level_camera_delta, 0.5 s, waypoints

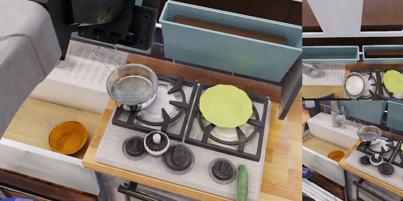R -48 379 376, 19 66 73, 96 2 -28, 74. Camera 628, 0 83 56, 100 0 0

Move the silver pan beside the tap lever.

R486542511495496497448
